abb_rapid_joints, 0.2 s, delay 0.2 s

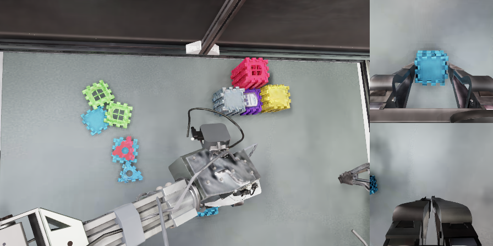R joints -44 -28 58 21 40 32, 133 -256 105, 8 43 -90, 2 -90 -43, 0. L joints 18 32 -5 -14 65 -73, 107 13 48, -24 -1 -97, -7 100 1, 49. Camera 144 192 713, 16 -20 -96, -5 -98 20
T_ROB_R: MoveAbsJ [-43.8,-28.1,58.2,21.1,39.7,32.2], vmax, fine, tool0;
T_ROB_R: g_MoveTo 0.0;
T_ROB_L: MoveAbsJ [18.4,32.0,-4.7,-13.5,65.4,-73.0], vmax, fine, tool0;
T_ROB_L: g_MoveTo 49.0;

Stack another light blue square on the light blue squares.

T_ROB_L: MoveAbsJ [18.2,32.0,-4.8,-13.8,65.5,-72.4], vmax, fine, tool0;
T_ROB_L: g_MoveTo 42.5;
